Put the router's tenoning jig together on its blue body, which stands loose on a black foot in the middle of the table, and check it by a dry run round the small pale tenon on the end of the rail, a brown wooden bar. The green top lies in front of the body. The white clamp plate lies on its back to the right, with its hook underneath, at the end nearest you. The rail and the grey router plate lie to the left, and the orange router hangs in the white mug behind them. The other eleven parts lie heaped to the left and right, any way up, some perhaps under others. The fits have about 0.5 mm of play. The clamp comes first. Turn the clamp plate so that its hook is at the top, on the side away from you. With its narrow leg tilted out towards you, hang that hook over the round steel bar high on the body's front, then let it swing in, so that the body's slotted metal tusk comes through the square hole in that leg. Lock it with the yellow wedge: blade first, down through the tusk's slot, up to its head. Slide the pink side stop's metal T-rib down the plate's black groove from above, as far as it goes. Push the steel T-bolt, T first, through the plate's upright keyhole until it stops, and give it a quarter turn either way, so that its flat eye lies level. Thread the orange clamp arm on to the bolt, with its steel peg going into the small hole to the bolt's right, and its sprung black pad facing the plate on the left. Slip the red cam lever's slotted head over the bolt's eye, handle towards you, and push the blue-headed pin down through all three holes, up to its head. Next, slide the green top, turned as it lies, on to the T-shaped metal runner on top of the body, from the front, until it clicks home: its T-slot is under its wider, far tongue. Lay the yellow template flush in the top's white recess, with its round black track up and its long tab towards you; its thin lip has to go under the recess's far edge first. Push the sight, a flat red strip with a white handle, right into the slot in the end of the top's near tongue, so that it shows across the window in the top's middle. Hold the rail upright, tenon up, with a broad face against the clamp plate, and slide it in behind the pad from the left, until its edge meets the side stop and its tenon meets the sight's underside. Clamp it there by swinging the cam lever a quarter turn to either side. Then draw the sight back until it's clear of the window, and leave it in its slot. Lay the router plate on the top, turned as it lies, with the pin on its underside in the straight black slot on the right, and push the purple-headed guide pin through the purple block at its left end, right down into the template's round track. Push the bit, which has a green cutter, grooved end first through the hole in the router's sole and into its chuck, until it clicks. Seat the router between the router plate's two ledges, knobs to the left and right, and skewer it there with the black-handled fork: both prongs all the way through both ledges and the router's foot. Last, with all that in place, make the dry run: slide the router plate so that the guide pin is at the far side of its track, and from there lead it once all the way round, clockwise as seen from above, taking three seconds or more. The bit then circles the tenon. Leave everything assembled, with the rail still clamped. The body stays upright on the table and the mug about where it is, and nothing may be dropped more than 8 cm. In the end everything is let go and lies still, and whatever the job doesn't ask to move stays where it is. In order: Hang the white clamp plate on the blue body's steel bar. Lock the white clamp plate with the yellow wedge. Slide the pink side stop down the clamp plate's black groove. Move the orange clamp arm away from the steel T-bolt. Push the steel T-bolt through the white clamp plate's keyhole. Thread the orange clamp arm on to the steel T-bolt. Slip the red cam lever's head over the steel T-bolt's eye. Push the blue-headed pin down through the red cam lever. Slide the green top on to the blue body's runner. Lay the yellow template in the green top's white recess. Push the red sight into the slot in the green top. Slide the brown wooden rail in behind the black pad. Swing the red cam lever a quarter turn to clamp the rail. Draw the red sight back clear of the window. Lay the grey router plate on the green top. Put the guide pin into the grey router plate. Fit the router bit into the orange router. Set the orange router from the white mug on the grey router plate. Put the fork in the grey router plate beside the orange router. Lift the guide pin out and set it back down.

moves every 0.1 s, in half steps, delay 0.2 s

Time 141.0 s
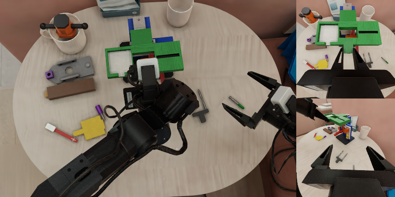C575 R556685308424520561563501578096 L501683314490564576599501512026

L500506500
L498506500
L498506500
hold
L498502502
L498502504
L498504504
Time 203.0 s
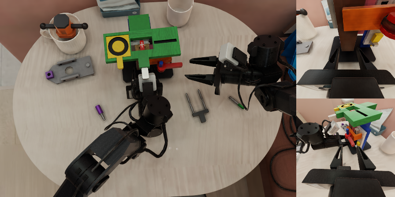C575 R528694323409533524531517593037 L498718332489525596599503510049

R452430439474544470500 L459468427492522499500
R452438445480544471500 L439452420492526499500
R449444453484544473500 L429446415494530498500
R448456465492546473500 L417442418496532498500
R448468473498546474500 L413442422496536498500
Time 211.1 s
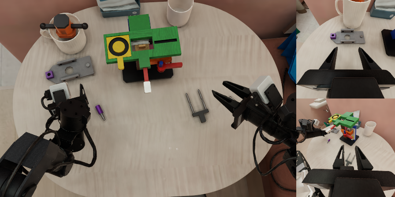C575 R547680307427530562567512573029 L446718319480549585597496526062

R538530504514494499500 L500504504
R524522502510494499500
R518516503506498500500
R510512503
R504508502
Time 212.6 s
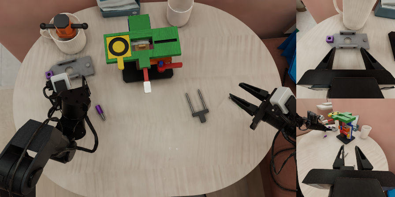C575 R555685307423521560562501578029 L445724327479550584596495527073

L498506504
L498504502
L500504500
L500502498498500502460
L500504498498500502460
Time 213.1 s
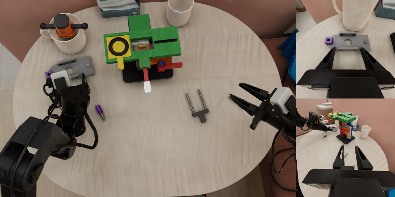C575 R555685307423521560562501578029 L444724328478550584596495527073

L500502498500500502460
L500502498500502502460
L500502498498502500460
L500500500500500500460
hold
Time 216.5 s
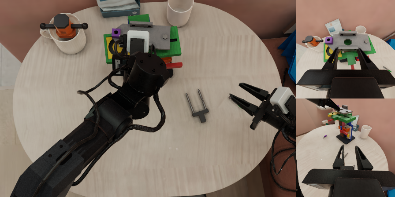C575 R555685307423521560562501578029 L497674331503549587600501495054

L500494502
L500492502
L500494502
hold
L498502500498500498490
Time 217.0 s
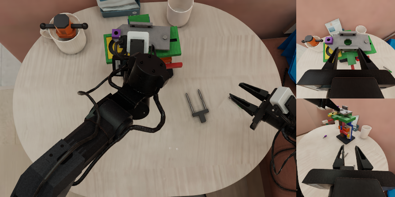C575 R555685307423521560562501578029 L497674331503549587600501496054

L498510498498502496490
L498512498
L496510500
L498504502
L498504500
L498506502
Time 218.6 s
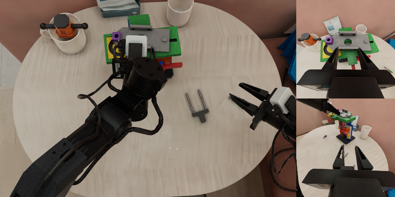C575 R555685307423521560562501578029 L497678331505548588600499495054

hold
R486506499496502500500 L500502500
R472512496492504499500
R453520489488504499500 L500500500498500502514
R441526486486506497500 L500500500498500502508
R415534480482508495500 L499492492498500502505
R395542477478508495500 L499482486
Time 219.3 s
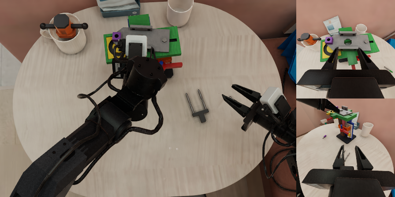C575 R548689307427526563566506574029 L497678331505549587600499495062

R378548470476508492500 L497474478500500500500
R374552470479510491500 L496462472500504498500
R370552465483508489500 L472470464498510494500
R370554465487510487500 L451488459496516494500
R368554467491510487500 L423508453498522494500
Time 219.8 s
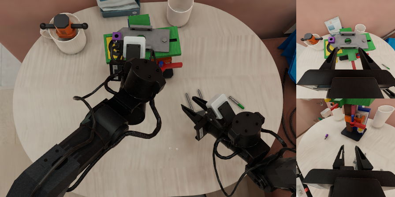C575 R522701301438543566577513563029 L496673326510550586599497491061

R366554467493510486500 L413518446499526492500
R372554470497510486500 L402528439501526492500
R372552468503508488500 L398528437507528490500
R388548471505508490500 L398530435513528491500
R400546473505508490500 L398532437514528493500
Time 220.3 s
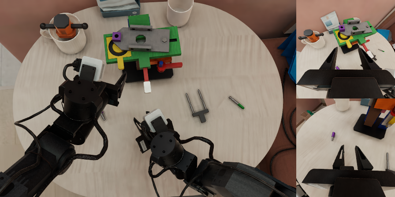C575 R492712295453551572585506552029 L477677313537547580593489464061

R425536483507506492500 L404530440518526495500
R443528488506502496500 L407528444520522495500
R468522498 L419526451520518497500
R484516507 L425526457518516497500
R493512510 L442520466514512499500
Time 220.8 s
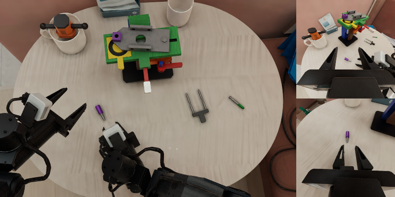C575 R475720291458550575587500549029 L456682299560530574579493439061

R495508510 L453520477510506499500
R496504506 L471510484508506499500
L477512488506502500500
L488506495
L494506498
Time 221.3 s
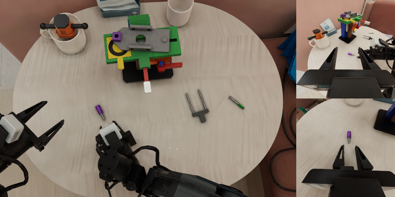C575 R474722292458550576588500548029 L446684293568521571572499431061

hold
hold
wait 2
R491514517
R480526535
R482530537
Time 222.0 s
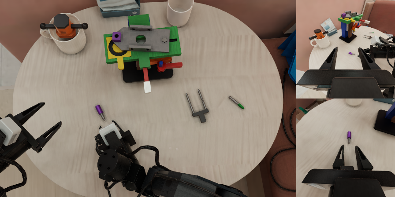C575 R473722293458550576588500548029 L446685292567521571573500431061

R488526527
R491514515
R493508512
R495506508
R496506506
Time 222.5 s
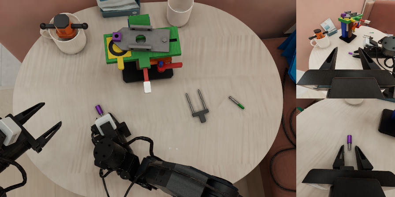C575 R470727299459550576588500548029 L446685292567521571573500431061

R498504502
hold
R500504500498500500472
R500504498498500500472
R500504498500500500486
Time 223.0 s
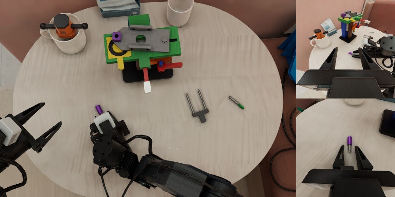C575 R469727300459550576588500548015 L446685292567521571573500431061

R500504498500500500494
R500502498500500500494
R500500500500500498494
hold
hold
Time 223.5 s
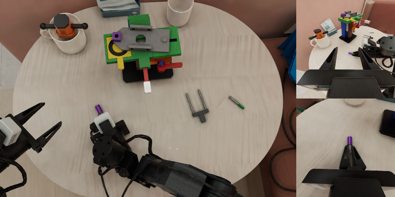C575 R469727300458550576588500548007 L446685292567521571573500431061

hold
hold
R500484498 L502496502492498495469
R498466498 L504492504486496493469
R496442502504494500494 L503484508481492489482
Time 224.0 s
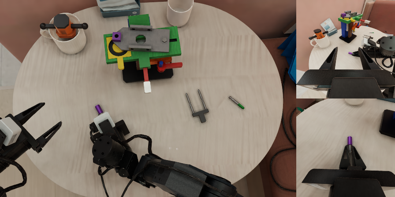C575 R469727300459550576588500548007 L446686292567522571573497432048

R493422508510490501494 L505478508477490484500
R485392513524474494494 L507474511463484478500
R481376515537460486494 L511472511454480473500
R483366519545458487494 L513464511450478473500
R485364519551458485494 L513462513446476470500
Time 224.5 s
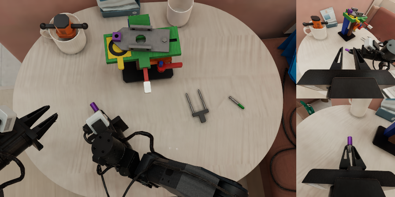C575 R467711301449545574575482563007 L446683294563533571578464448030

R485376517549466489494 L513458513446472472500
R487386515547472493494 L513458513446470474500
R491414511536480494494 L515458513445468476500
R495432510528488498494 L515460515445466478500
R495450508520492499494 L515460515447464481500
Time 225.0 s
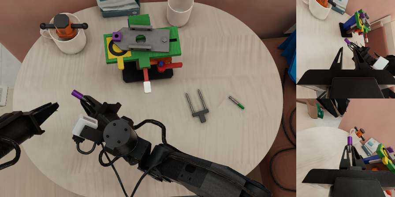C575 R463687304432525569549446568007 L449677297554554564571429500030

R498462506514494501494 L515464513447462485500
R500470504510496501494 L513466513455466489500
R500472504508498503494 L513468511462470492500
R500476502 L511478511474478494500
R500480502 L511488511482486497500
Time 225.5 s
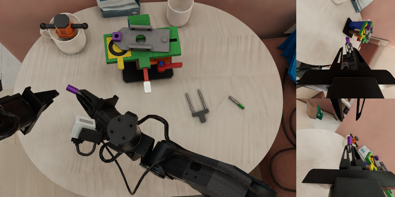C575 R462681305429520568544437564007 L451670299543574551551433554030

R500484502 L509502509490492499500
R500484502 L511510509
R502484502 L510510507
R502486502 L508508507
R502488500 L504506502
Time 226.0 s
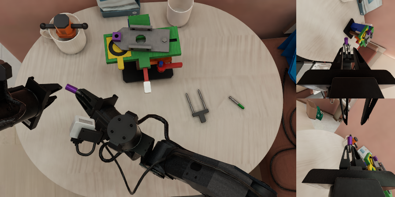C575 R462680305429519568544437564007 L453669301541577548547437562030

R500492500
hold
hold
hold
hold
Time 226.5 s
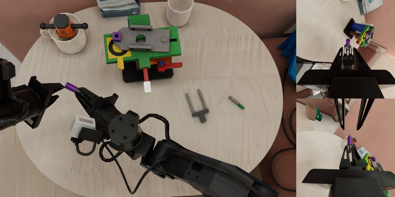C575 R462679305429518568545437563007 L453670302541578548547437562030

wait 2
L508508507500500496500
L515518511502500494500
L519526511502500494500
L519530511
L515526511
L511526513
L509520511
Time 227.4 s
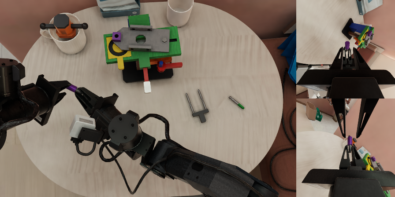C575 R462679305429518568545437563007 L457675305543575550544434561030

L508516507
L506510504
L504508504
L502506502
L500504500
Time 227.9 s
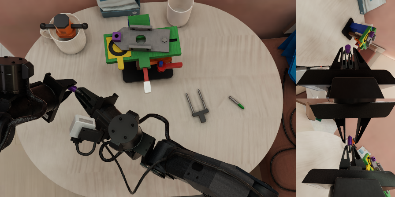C575 R462679305429518568545437563007 L459678307543575550544434561030

L500502500500500500470
L500502500500500500470
L500502500500500500485
L500500500500500500487
L500500500500500500487
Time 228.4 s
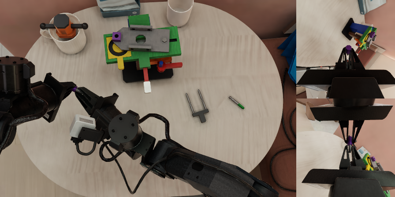C575 R462679305429518568545437563007 L459678307543575550544434561013

L500500500500500500487
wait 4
R500500500500500500515
R500502500500500500515
R500502500500500500511
hold
hold
hold
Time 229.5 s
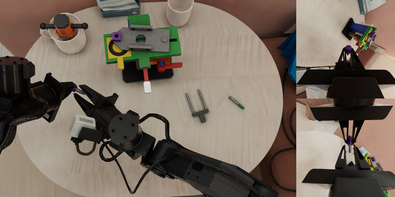C575 R462679305429518568545437563021 L459678307543575550544434561013

hold
R509500491
R517498479
R534492470
R542486465498502500500
R570476474492502503500 L504496506506504504490
R591472486488500507500 L507492512511506511490
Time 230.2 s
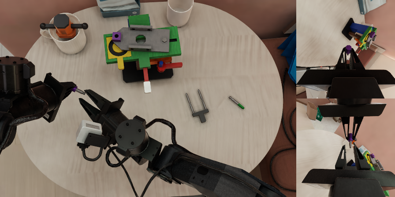C575 R468678301429518568545437563021 L459678307543575550544434561013

R614470503485502511500 L515488521519512517490
R627472516483504513500 L520484525523516522490
R631482517481506515500 L528478538532518530490
R631486517479506515500 L535474546540522539490
R629496516479506515500 L545470551543524543490
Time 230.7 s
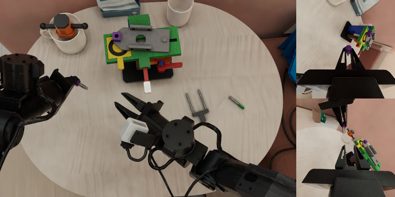C575 R493674300427522565550452572021 L461676312535573558561435545013

R631500519481506515500 L547468553545524545490
R629510516479506515500 L550466555545522547490
R629514516479508517500 L550466557545518549490
R625520516481508517500 L552466560545516549490
R625528518481508517500 L552466560543512549490
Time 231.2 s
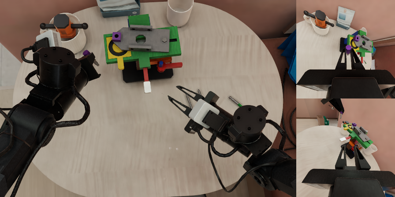C575 R523675304424524561556475579021 L471668326519557580591460508013

R615534518481508517500 L549470553537508545490
R607538517481510515500 L545474547532506538490
R583536513485508511500 L532488534522502526490
R565532510487506509500 L521500523513500515490
R544524507492504505500 L509512511505500508490
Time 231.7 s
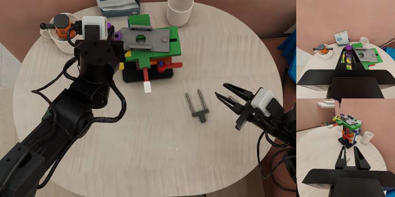C575 R549681307424521561562495579021 L481662338507535593600496494013

R534520506494504504500 L506516504
R518512503 L502514500
R508508503 L500514500
L500508500
hold
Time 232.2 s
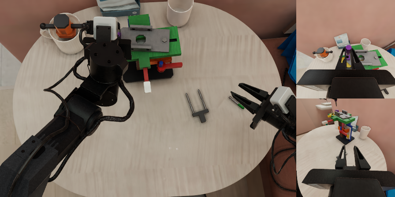C575 R555685308424521561563500578021 L483665340505533594600500494013

hold
hold
L500504498
L500508498498498500490
L500512498
L500512498
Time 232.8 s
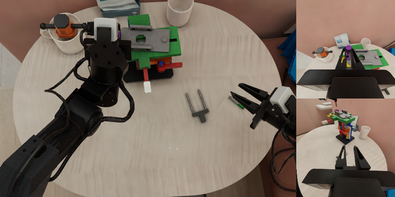C575 R555685308424521561563501578021 L483666340505533594600500495013

L500512498
L500510498
L500508500
L500506500
L498508500
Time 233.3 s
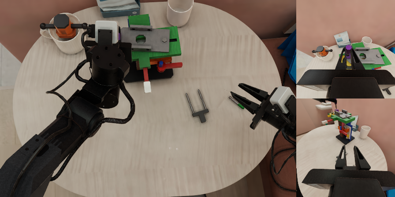C575 R555685308424521561563501578021 L483668340505534594600501495013

L498508500
L498510500
L500508502
L500512502
L500516502
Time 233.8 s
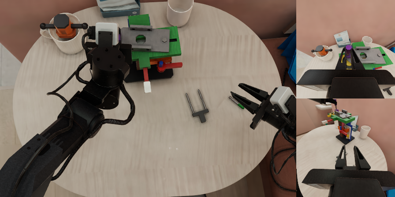C575 R555685308424521561563501578021 L483670340505534594600501495013

L500514502
L498514500
L498514500
L498512500
L498514502
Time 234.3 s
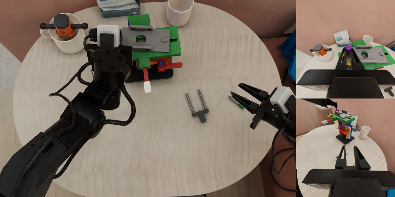C575 R555685308424521561563501578021 L483672340505534594600500495013

L498516502
L498514502
L498510500
L498508500
L498508500
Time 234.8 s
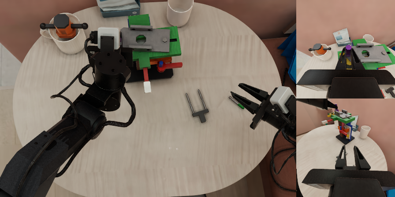C575 R555685308424521561563501578021 L483674340505533594600500495013

L498506500
L498508500
L498506500
L498506500
L498506500
L498506500
L498506500
L498506500
L500506500
L500504500
L500504500
L500504500
L500504500
hold
L500504500
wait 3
R502500500494502504507 L498500500
R504502502486506507507 L498498500
R508504503479510511500 L498498500500498500515
R508504503475512512500 L498498500500498500515
R510508501463516518500 L501492486502500500511
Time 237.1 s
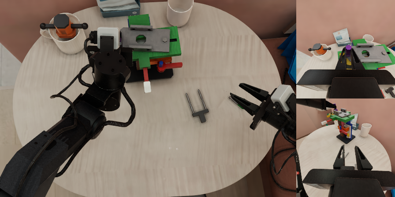C575 R556686308425523562565512575027 L483675340505534594600500495016

R512512499452520523500 L506484472
R512514499448524525500 L495478458
R512514499446528525500 L487474449
R512514499446528525500 L451480459502498498500
R510514499448528525500 L422480473504498496500
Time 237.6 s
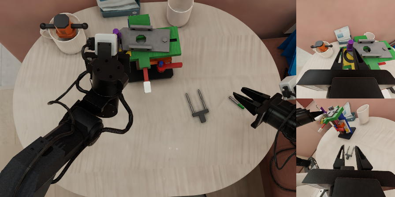C575 R559691307431537563570555545027 L480677333503537593600502496027

R510514499448532525500 L398492503508496497533
R512516499448534525500 L394514523508494497533
R512514499448534523500 L405534544506494498519
R510516499448536523500 L414542557506496498500
R510516499451538521500 L430532562510496499500
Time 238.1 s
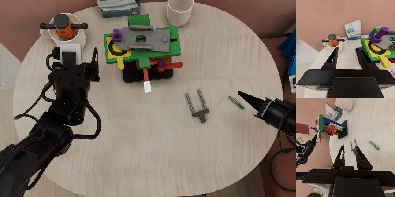C575 R563697306440553560559580488027 L458685334501539592600502499059

R510520497451538521500 L440522560510496499500
R510520499451540519500 L463508550510498499500
R512520499451542517500 L475494542512500499500
R510520499451544517500 L486482531514502499500
R510520499453546515500 L490476525512500499500
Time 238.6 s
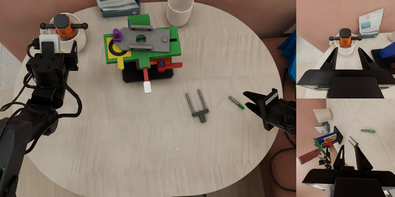C575 R566702306450569552527570434027 L444698346498541591600501501059

R510522499455546513500 L497470520512500499500
R512522499455546513500 L501468518512502499500
R512524499455548511500 L503468512512502499500
R512524499455552507500 L505464510512502499500
R510522497458552505500 L505462510512502499500
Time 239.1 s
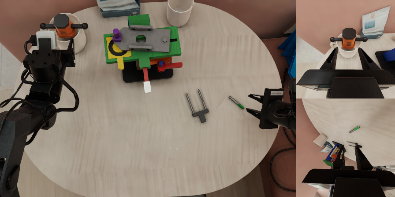C575 R570708305461583540482536408027 L442701348498540592600501502059

R510522499462550506500 L505462508512502499500
R510520499468544502500 L505462508512502499500
R508520499470538500500 L505464508512502499500
R504516500478528499500 L506472506508500501500
R502514502486520499500 L504480504
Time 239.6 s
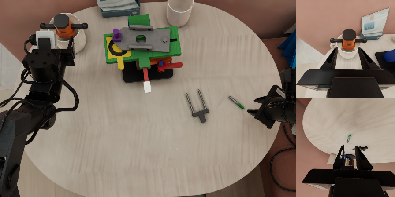C575 R573713304472592526440504420027 L442699349499538593600501501059

R498516502492510499500 L502486502
R496516502 L502494500
R496514502
R496512502
R498508500
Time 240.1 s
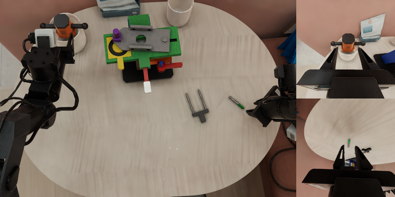C575 R573717304474594522433499426027 L443697349499536593600501501059

R498504498
hold
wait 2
R491518507
R483540515504500500500
R483544511
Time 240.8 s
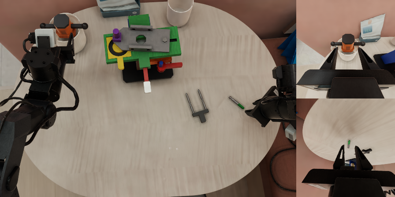C575 R573718305475594523433500426027 L443696349498536593600501501059

R490538503
R494524504
R496516502
R496512500
R498508500
